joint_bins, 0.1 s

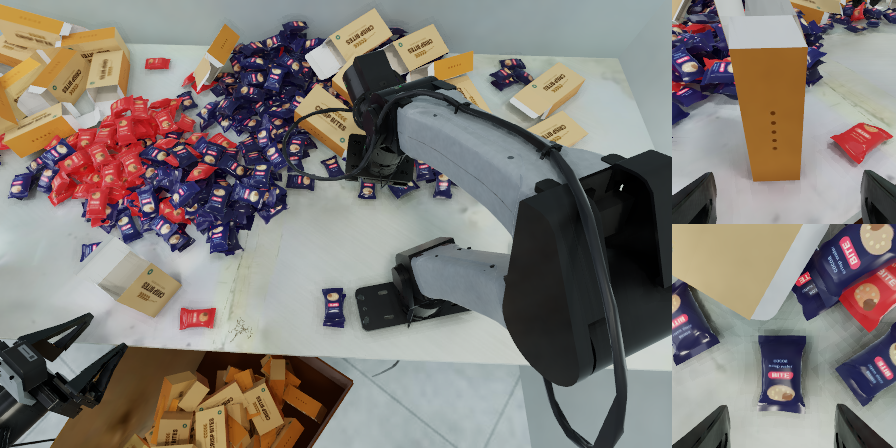R joints 11 63 36 -45 5 27, 217 -370 70, 32 -2 -95, -27 -96 -8, 51. L joints -114 103 19 52 -66 -30, 22 77 66, 69 -69 -22, -70 -71 0, 72. Camera -121 -246 599, 43 -7 -90, -18 -98 -1

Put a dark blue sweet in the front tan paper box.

128 128 128 128 128 128 131 128 128 128 128 128 128 186
